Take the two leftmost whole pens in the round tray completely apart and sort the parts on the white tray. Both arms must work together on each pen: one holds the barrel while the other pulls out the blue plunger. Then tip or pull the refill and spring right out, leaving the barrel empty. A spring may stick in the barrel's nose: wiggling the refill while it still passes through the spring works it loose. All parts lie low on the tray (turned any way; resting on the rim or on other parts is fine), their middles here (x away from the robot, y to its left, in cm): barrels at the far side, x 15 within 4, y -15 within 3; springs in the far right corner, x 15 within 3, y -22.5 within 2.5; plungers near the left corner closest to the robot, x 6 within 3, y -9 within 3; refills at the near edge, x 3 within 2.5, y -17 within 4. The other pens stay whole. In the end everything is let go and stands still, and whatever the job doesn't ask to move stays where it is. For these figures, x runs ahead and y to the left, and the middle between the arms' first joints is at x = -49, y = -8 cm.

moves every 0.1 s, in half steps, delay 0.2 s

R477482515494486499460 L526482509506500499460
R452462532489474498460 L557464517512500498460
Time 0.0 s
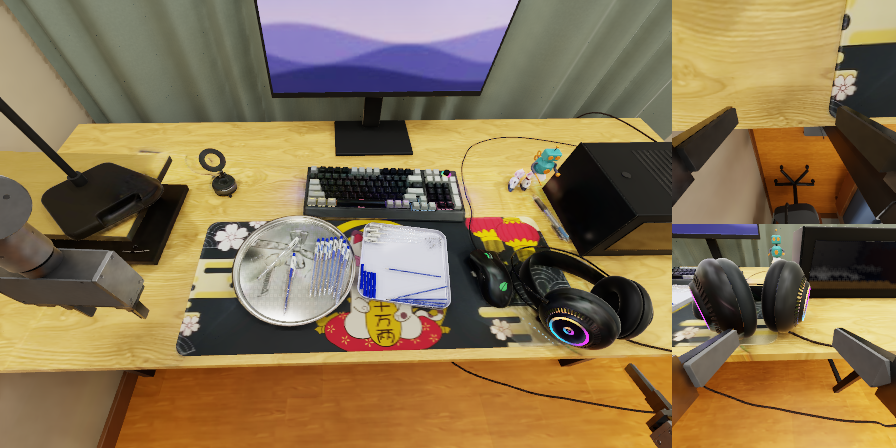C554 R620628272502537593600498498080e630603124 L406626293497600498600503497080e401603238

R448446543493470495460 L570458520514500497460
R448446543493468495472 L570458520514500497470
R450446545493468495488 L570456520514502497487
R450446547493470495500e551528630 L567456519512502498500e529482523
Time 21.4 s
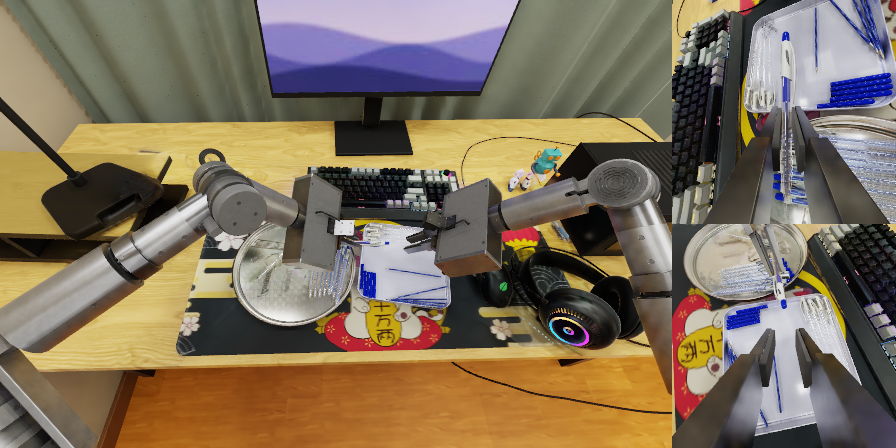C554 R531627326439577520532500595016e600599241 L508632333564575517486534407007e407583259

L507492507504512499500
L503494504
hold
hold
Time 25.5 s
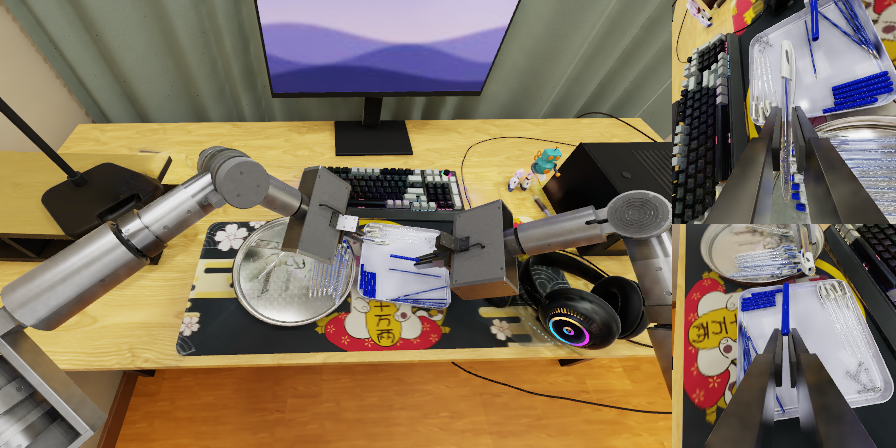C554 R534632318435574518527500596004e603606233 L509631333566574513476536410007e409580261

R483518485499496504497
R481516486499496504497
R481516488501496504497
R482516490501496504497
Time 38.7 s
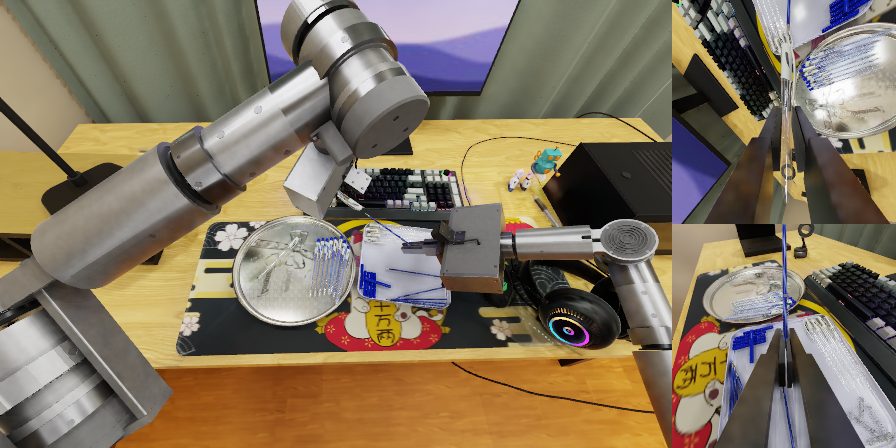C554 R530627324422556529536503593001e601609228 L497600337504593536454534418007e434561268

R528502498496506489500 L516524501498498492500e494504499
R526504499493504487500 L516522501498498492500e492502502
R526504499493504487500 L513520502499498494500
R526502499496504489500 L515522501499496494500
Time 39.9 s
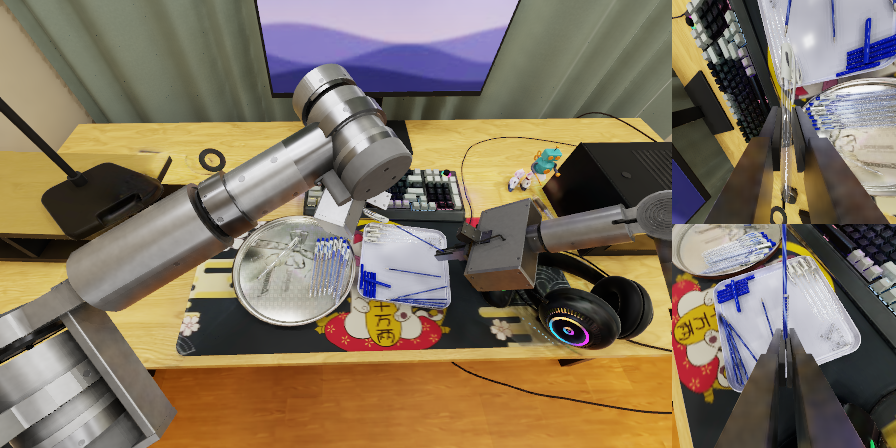C554 R547631322444578526547505588001e607606233 L508613338519592534465539415007e434568266

R526502499496504489500 L516524499498498492500
R526504499494504489500 L514524499498496492500
R528502498493506487500 L516524499498496492500
R526502499495504487500 L516522499498498492500e498506498
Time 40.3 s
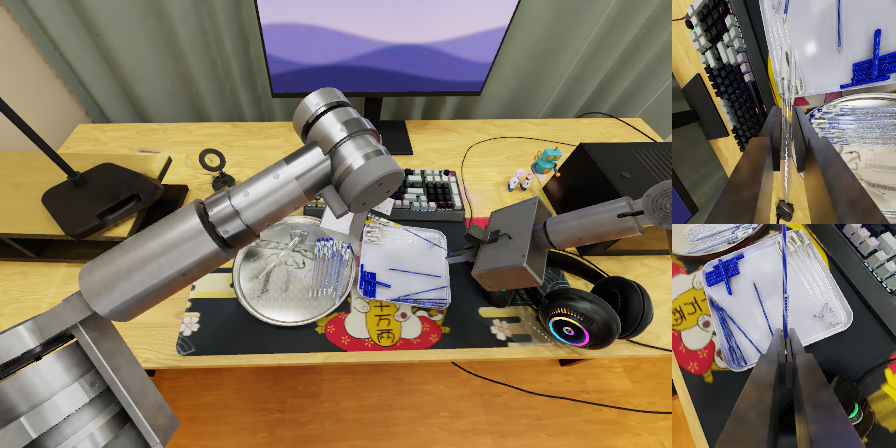C554 R553632322452584524551504586001e609604236 L511618338524591534470540414007e434571264

R526502499496504489500 L516522497498498492500e496506499
R526504499494504489500 L512522500499498494500
R526504499493504487500 L514524499499498494500
R526502499493506487500 L516524499498496492500
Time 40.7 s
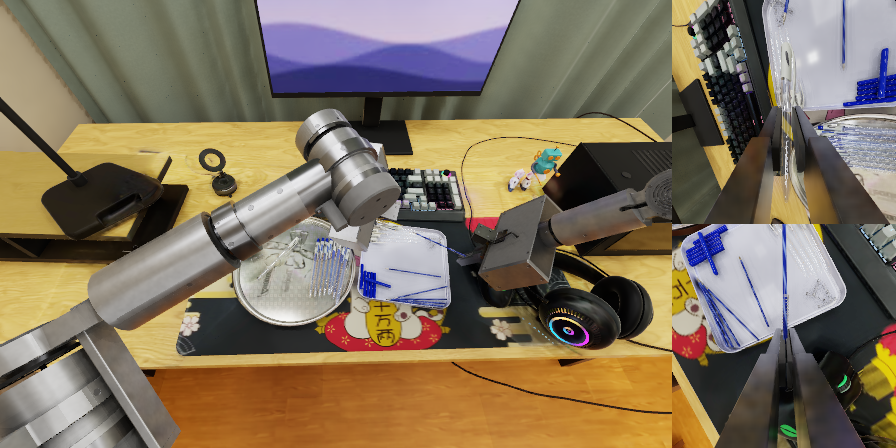C554 R558633321461590521554503584001e610602238 L515622338529590534474541413007e434574263

R526502499494506489500 L516524497498496492500
R526502499496504489500 L516524497498498492500
R526504499496504489500 L516524497498498492500
R526504499494504489500 L516524497498498492500
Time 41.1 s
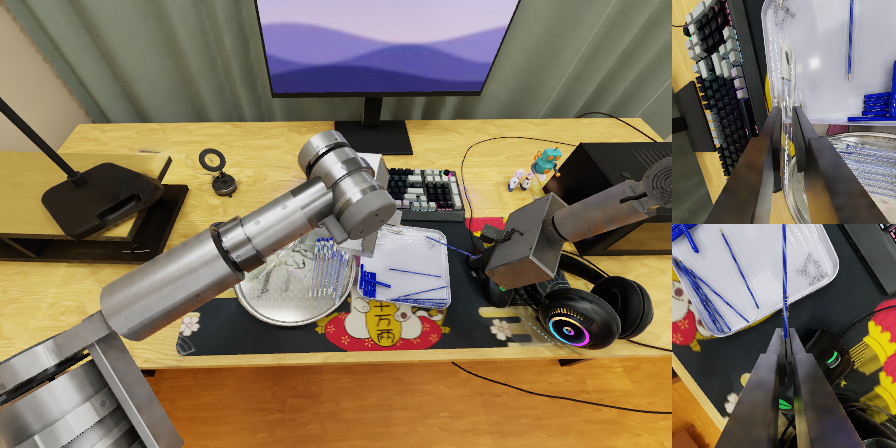C554 R564634320471594518558502581001e611600241 L519627338533588534478542412007e434577261

R526502499493504487500 L516524497498498492500
R526502499493506487500 L515524495496496493500e497506496
R524502499494506489500 L515524495496496493500e497506496
R511490502492500479500 L514522497501498494500
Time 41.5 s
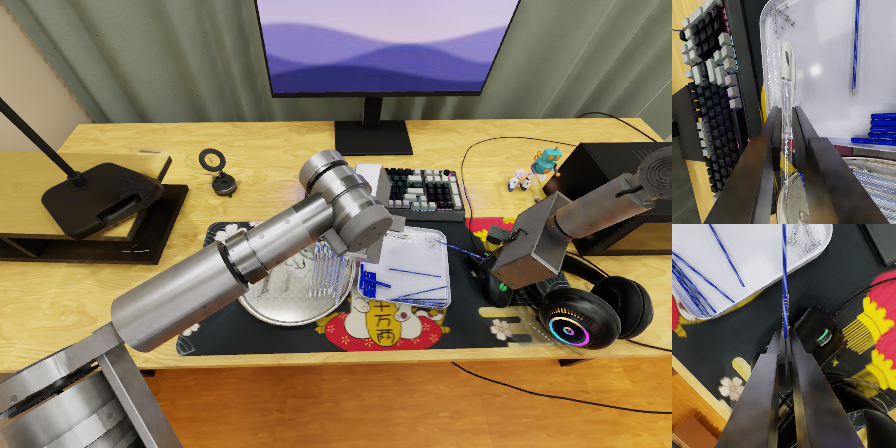C554 R570635319480597514561501579001e610597244 L523632337538586534483542411007e434580259

R499480506490496469500 L511522496499498494500
R491480508496496480500 L507516494
R491480508496494482500 L508514498499498496500
R497482505493496477500 L512514498499498494500
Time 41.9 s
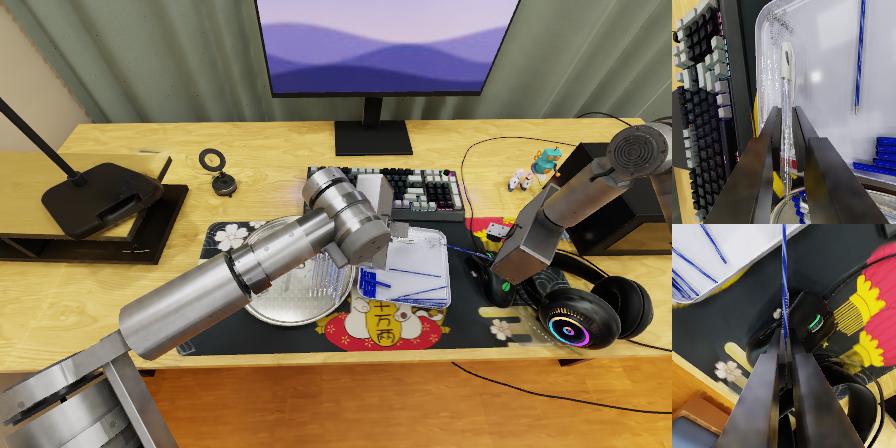C554 R571632320496600509561496579001e607590250 L525636337540585534486542411007e434582258

R491480508494496479500 L509516494499498494500
R491486506498496490500e465482509 L507514496
R495494503e477500497 L507516494499498496500
R495502497 L507512496
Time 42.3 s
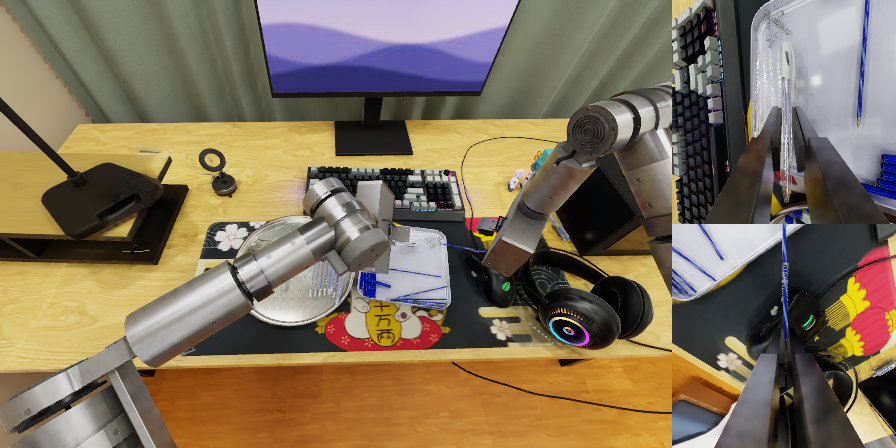C554 R572630322510599505558490581001e602585254 L527639336543583534489543410007e435583257

L505512497499500496500e494502501
L504510497
L496510501
L498504500500500500508
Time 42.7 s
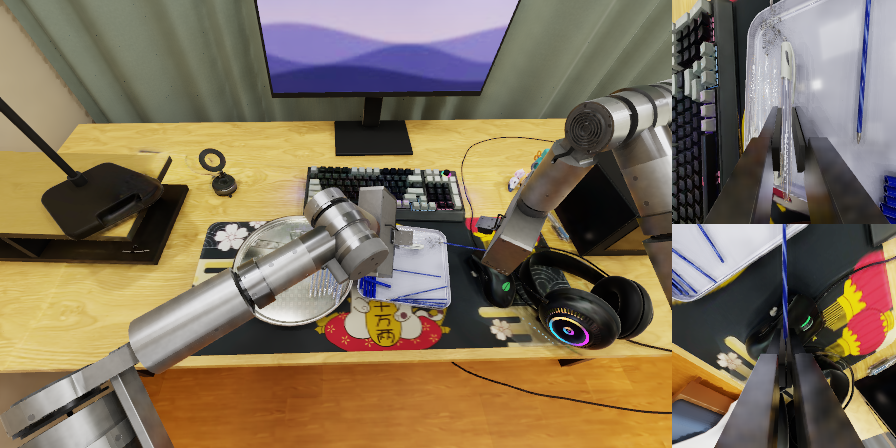C554 R572630321509599504558491581001e599585254 L529641336546582534491543410007e435585256

Re487500498 L500502500498500500508
Re487500498
R496500499
hold
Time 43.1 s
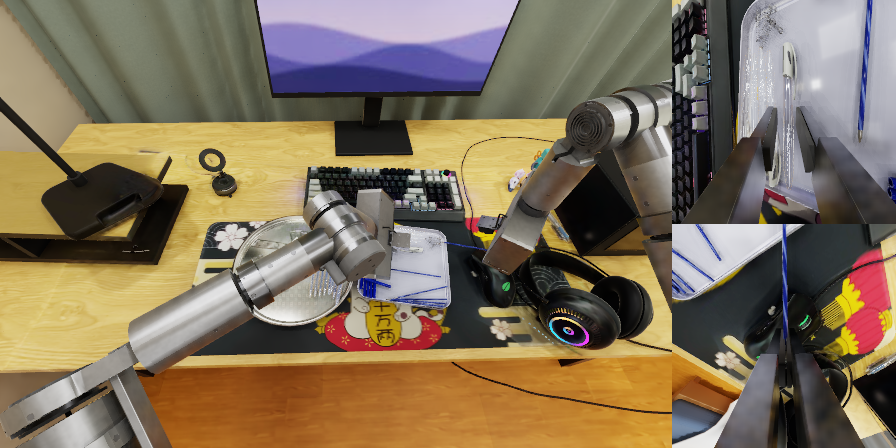C554 R572630321509599504558491581001e599585254 L528642336545582534490542410014e434585256

hold
R500492502497500496500 L504490499500502488500
R498482502496498493500 L510482500499506474500
R495476505498498490500 L504484501498506472500
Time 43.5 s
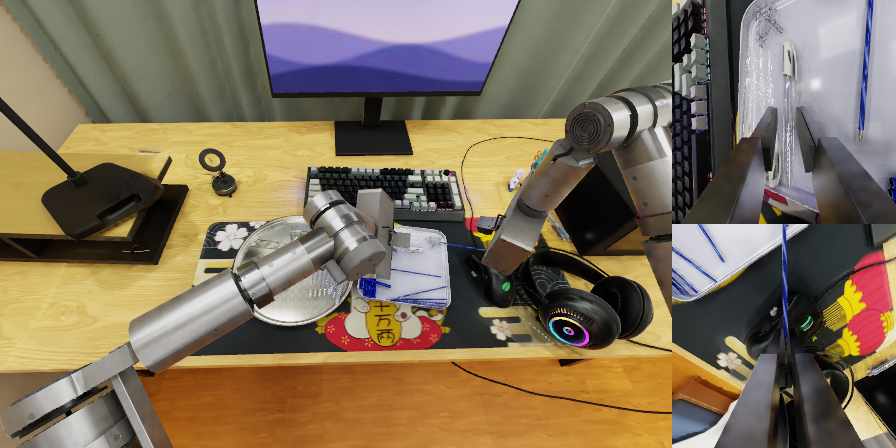C554 R572630321510599503558491581001e598584254 L530640336549580533491543410014e433585256

R495478505498498490500 L504484499496504472500
R496486503 L500494500497502484500
R498494502 L494504501e487498505
Le491494506
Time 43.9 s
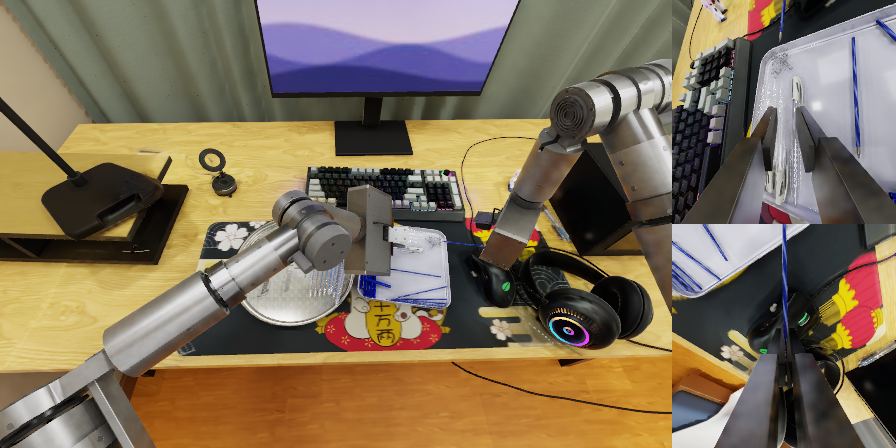C554 R571626321516599502556489582001e595581256 L531637335564571530495542409014e428588254

Re489502496
Re489502496
R496498499
hold
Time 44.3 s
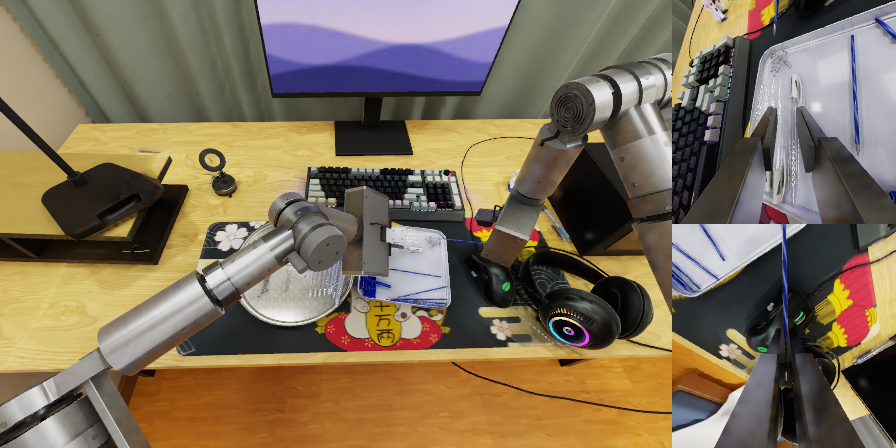C554 R571625322516599502556489582001e594580257 L531638335564571530495542409014e426588255

hold
hold
hold
hold
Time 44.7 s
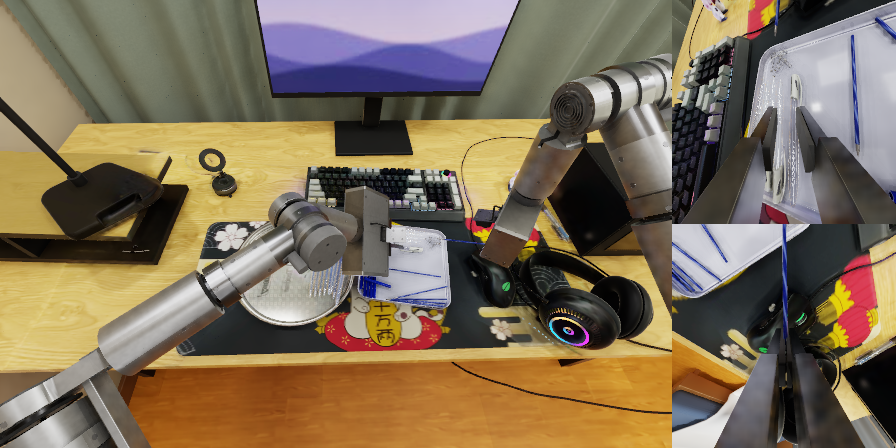C554 R571625322516599502556489582001e594580256 L531638335564571530495542409014e426588255

hold
R491506496499494504500 L492496500493488497500
R482510490500488508500 L484492499484476493500
R481512486500488510500 L481494496482476491500
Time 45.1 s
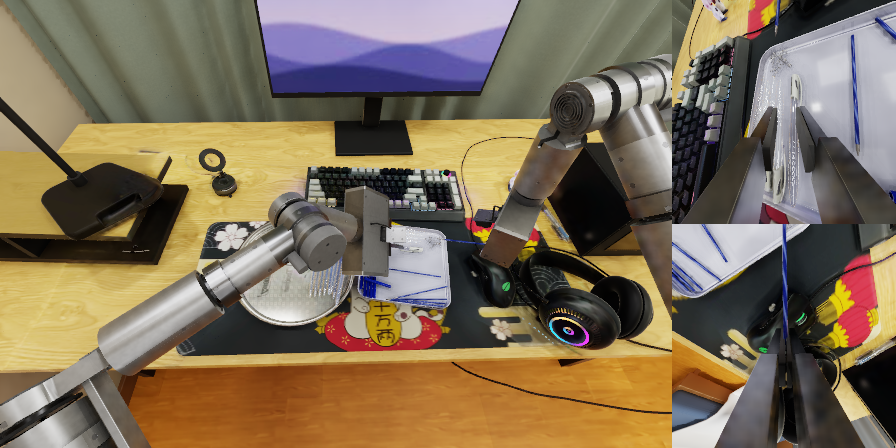C554 R570626321515599502555490583001e594581256 L530637336564570531500540408014e426589254

R481514488500488510500 L478498494482476491500
R483514487502488510500 L479498496484476491500e476512493
R481512486502488510500 L480500494484476491500e474510495
R481514486500488510500e492520481 L474502495482476493500
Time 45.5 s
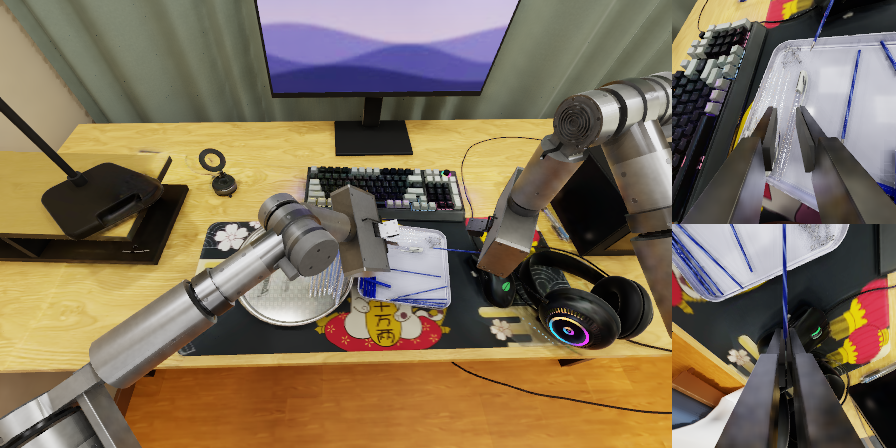C554 R565628318507600504546493588001e594585253 L526636335562571533521526406014e424592252

R481514488500488510500e490520482 L476500495482476491500
R479514486500488510500 L478500494484476491500
R481512486500488508500 L478502492482474491500
R481512486500488508500 L480502494482474491500e486510491
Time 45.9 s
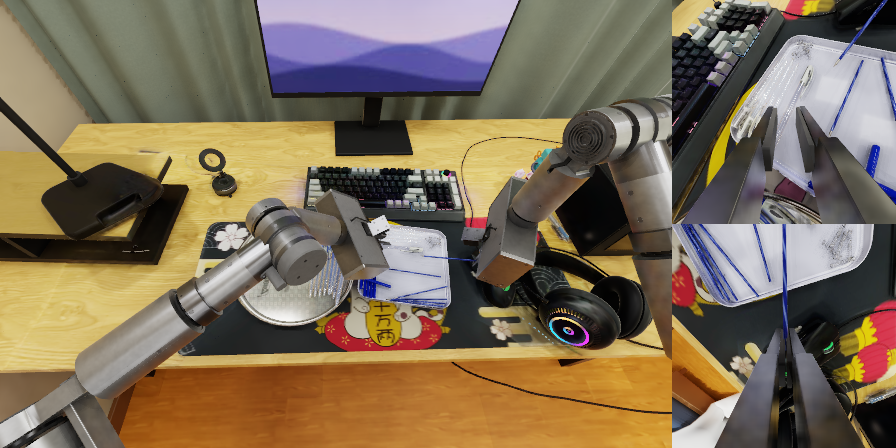C554 R561631316499600505538496592001e594589249 L521635334560571536540512409014e421595249

R481512486500488510500 L482500493483476489500e482508493
R481514486500488510500 L476502495484476491500
R481514488500488510500 L476504495482476491500
R481514488500488510500 L480502492482476491500
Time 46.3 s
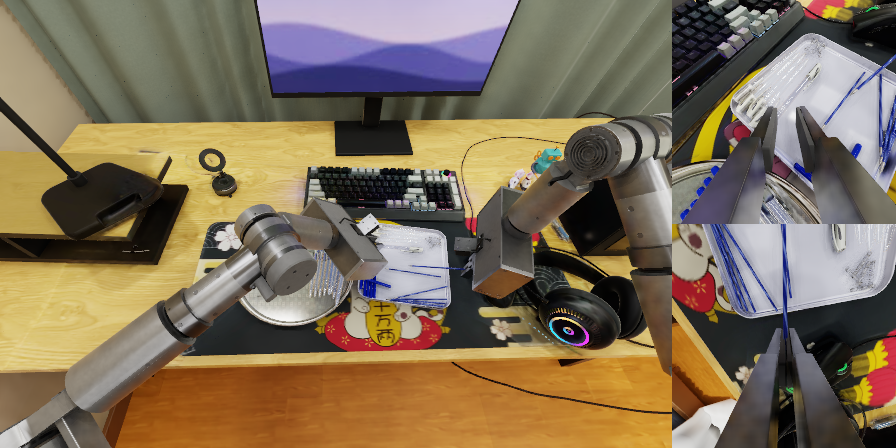C554 R556633313491600504529498596001e594593246 L516635333558572538558496418014e420598247

R483512487500488510500 L480500492482476491500
R483512485500488510500 L482500491482476491500e491506494
R481512486500488508500 L480502494482474491500e487504497
R481514486500488508500 L476502495484476493500
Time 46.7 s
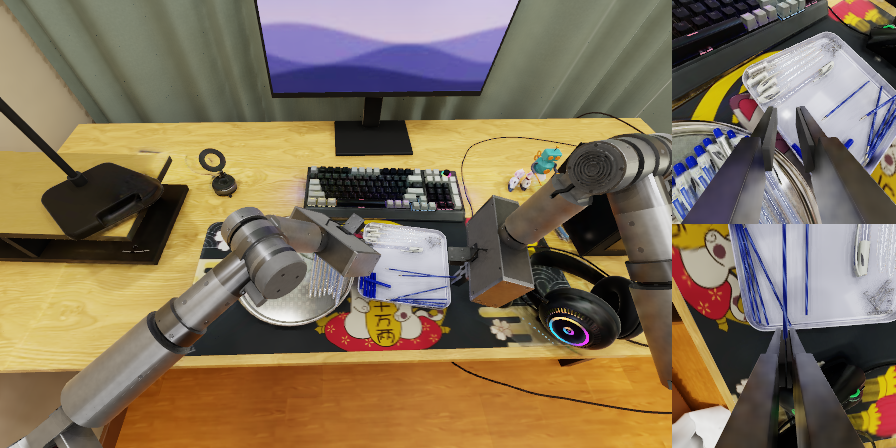C554 R552635310483598503519500598001e595596244 L512635331556574538571480433014e420601243

R481512488500488510500 L478502494484476491500
R481512488500488510500 L480502492482476491500
R483514487500488510500 L480502492482476491500
R490520492501492506500 L482500493482476490500e491504496
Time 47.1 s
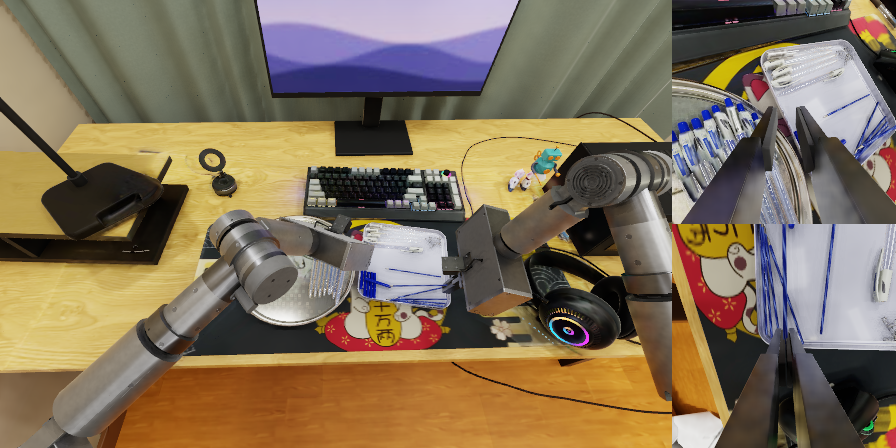C554 R547638307475597501509501600001e595598241 L507636330552576539581469451014e419602242

R500524498 L482502493482474490500e485502499
R502520498 L474502495484476493500
R502512498 L478502492484476493500
R502506500500500500514 L480502494482474491500
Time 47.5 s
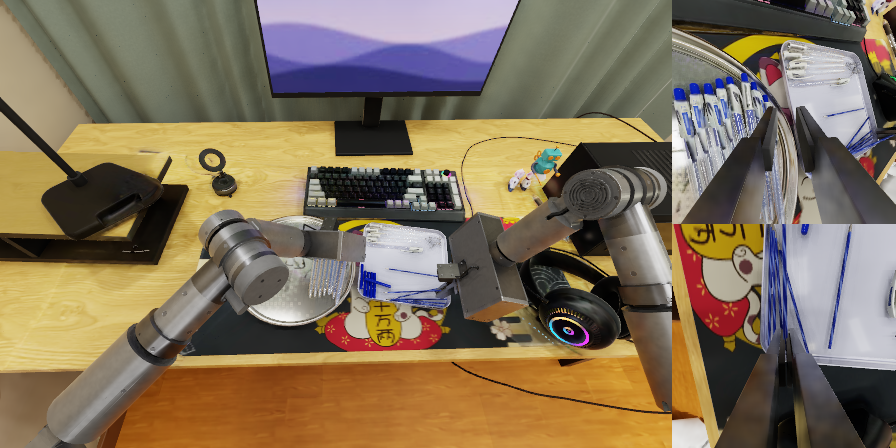C554 R546641307472596502506500600001e596600239 L503636329551577538586457473014e419604240

R500502500500500500511 L482500491482476490500e495502497
R502488500 L472488492491488494500e472500502
R500474500 L458478492
R491470514 L453474491
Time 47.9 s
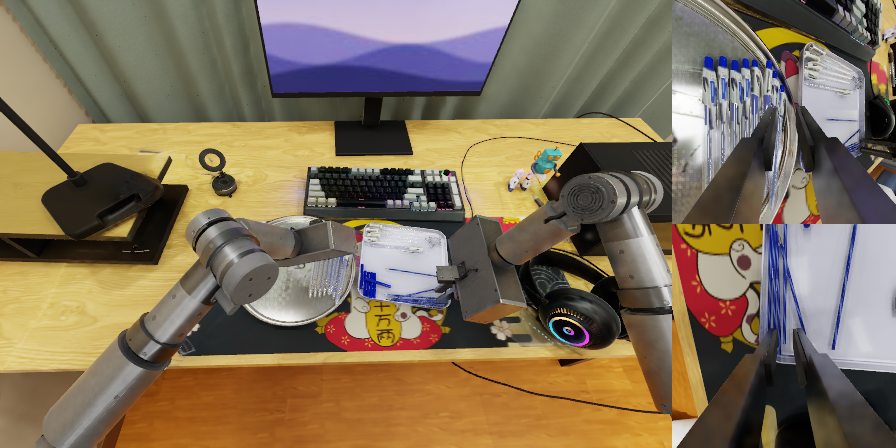C554 R546642306473596501506501600012e595600239 L498635327549579537586450492014e417605238

R481470528 L455474491
R485480517 L473484495
R495492505 L492496500
hold
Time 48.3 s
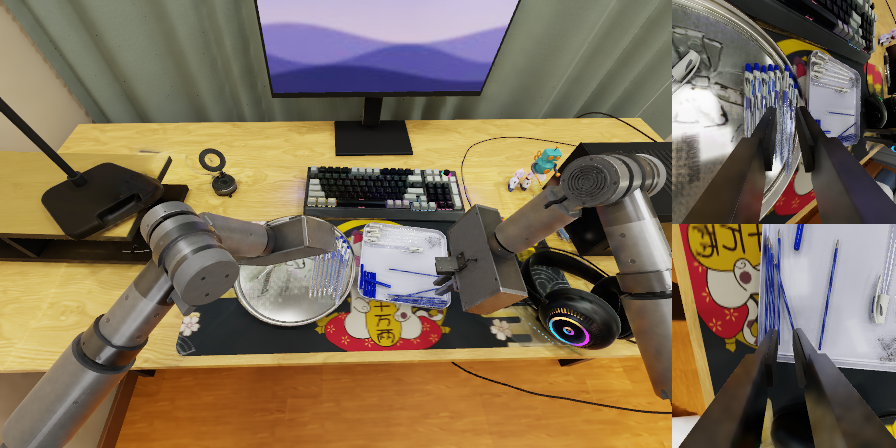C554 R544637309472596501505500600012e594597242 L490629326549578538586450492014e412605238

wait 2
L497518496e498508490
L496550489e494520473
L495558485e491522467
L498532488e494512483
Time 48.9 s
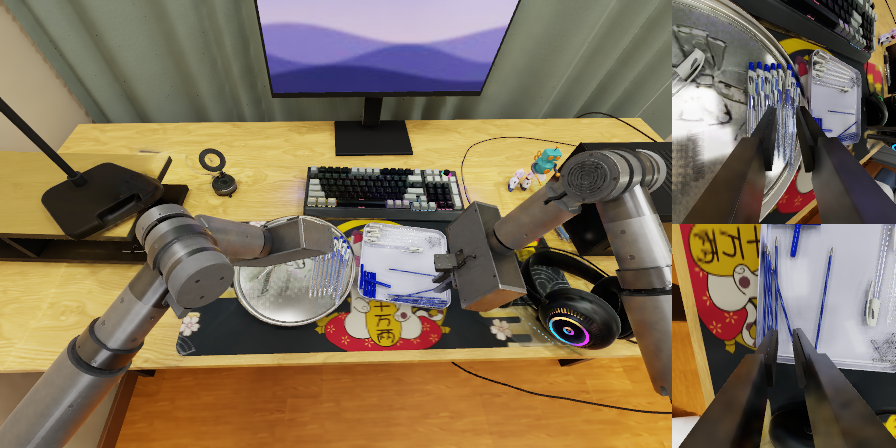C554 R544637309472596501505500600012e594596243 L489634325549578538586450491014e411606237

L499508496
hold
hold
hold
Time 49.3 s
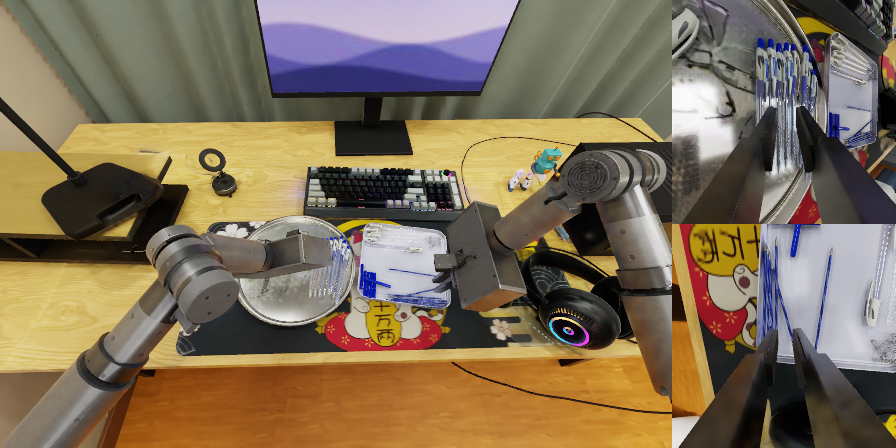C554 R544637309472596501505500600012e594596243 L489638323549579537586450492014e410608234

L500500502
L500502502
L501504504
L501504504
L501502504
L501502504
L501502506
L503502504
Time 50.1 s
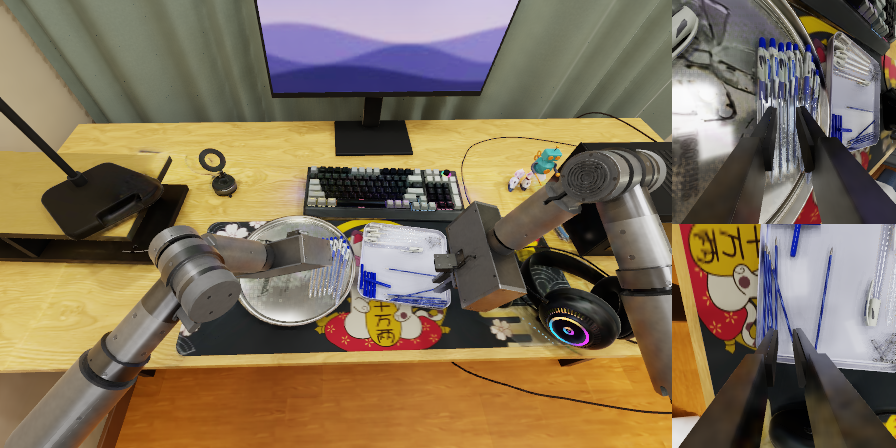C554 R544637309472596501505500600012e594596243 L489639324549579537586450492014e410608234

L500502502
L500504500
L502504500
L500504500
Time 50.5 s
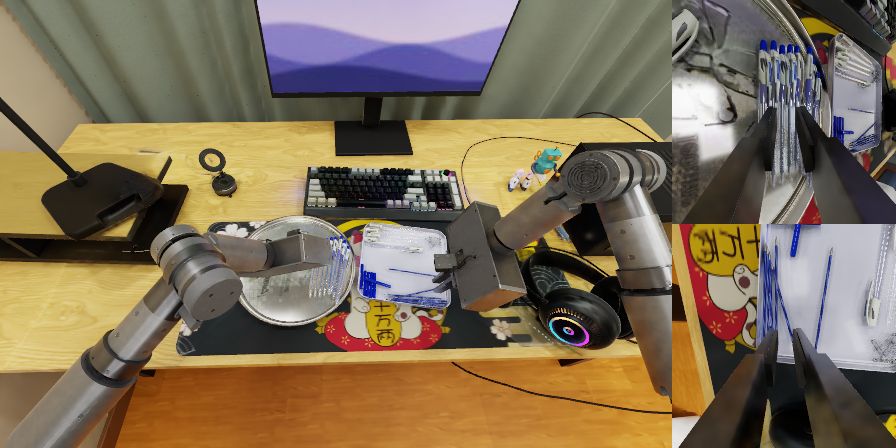C554 R544637309472596501505500600012e594596243 L489640325549579537586450492014e410608234

L500504500
L500504500
L502506500
L502504502
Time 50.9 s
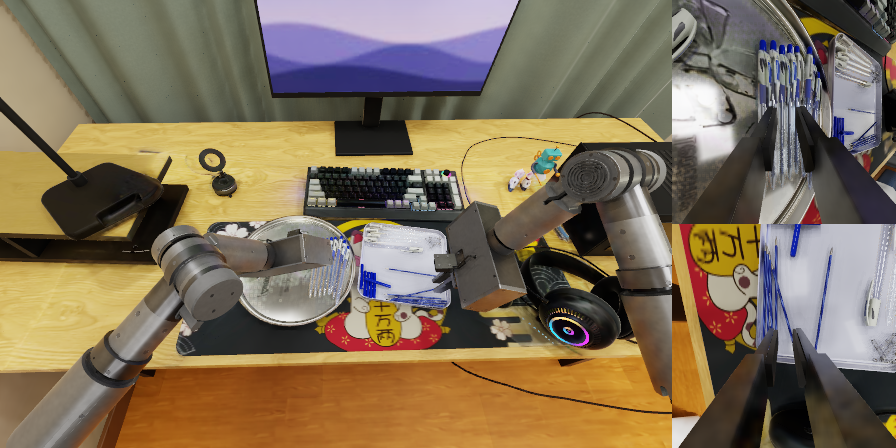C554 R544637309472596501505500600012e594596243 L489640325549579537586450492014e410608234

L500504500
L500504500
L500506500
L500500500
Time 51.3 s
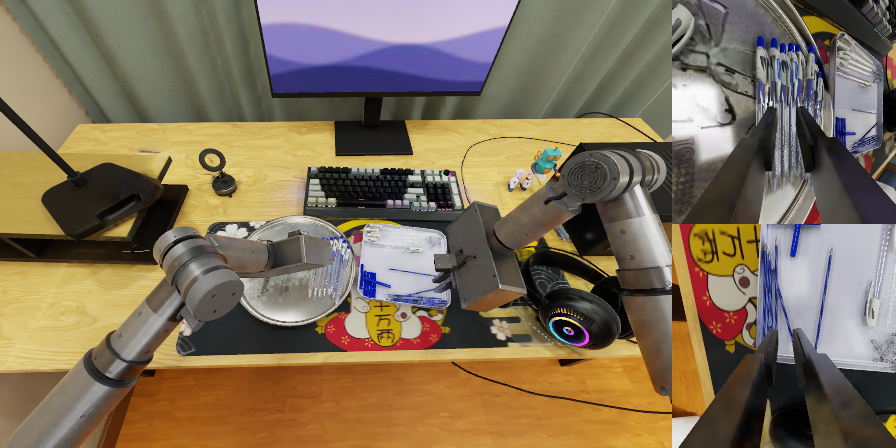C554 R544637309472596501505500600012e594596243 L489641325549579537586450492014e410608234

L500500500
hold
hold
hold
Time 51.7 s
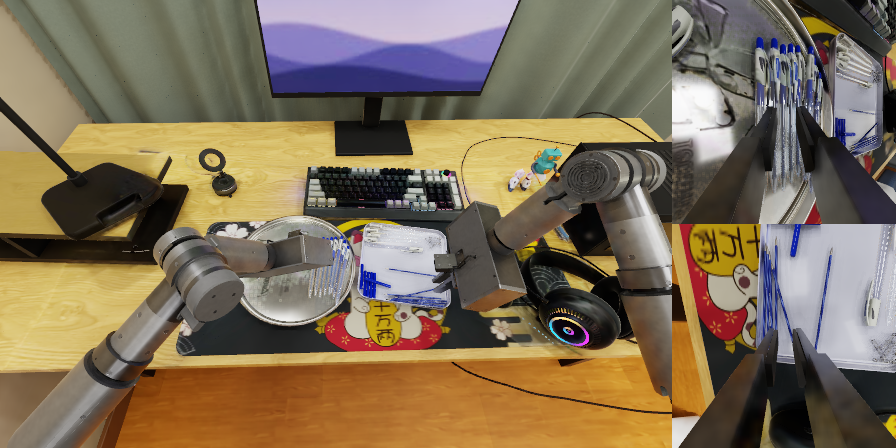C554 R544637309472596501505500600012e594596243 L489641325549578538586450491014e410608234

hold
hold
hold
L496500501
